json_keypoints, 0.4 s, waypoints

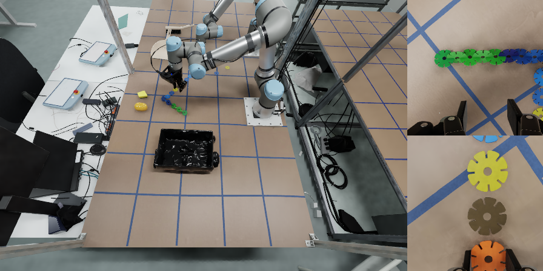R 459 -82 17, 0 0 -100, 82 -58 0, 38. L 596 333 175, 0 0 -100, 82 -57 0, 44. Camera 460 1130 1018, -3 -48 -88, -100 -1 5
{"right": {"points": [459.3, -81.3, 137.4, 435.6, -64.8, 17.4, 483.0, -98.2, 17.5]}, "left": {"points": [596.7, 333.2, 295.0, 622.7, 314.8, 174.9, 570.1, 351.7, 175.1]}}

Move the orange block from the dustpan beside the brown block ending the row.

{"right": {"points": [459.8, -82.1, 133.9, 437.2, -66.9, 13.9, 481.5, -98.1, 13.9]}, "left": {"points": [596.8, 333.1, 295.1, 622.6, 315.0, 175.0, 570.4, 351.6, 175.2]}}
